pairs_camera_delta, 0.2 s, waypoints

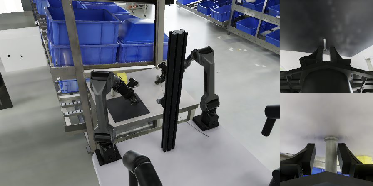R 133 -87 1632, -53 32 79, -65 45 -62, 38. L -32 49 1446, 45 47 76, -63 -44 64, 15. Camera 870, 0 -83 -56

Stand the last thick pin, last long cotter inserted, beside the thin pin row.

R: position x=-6 y=+5 z=-7 rotation rx=-0.9 ry=-1.8 rz=+0.1 grip=+1 | L: position x=-2 y=+5 z=+1 rotation rx=-0.7 ry=-0.5 rz=-0.1 grip=+1
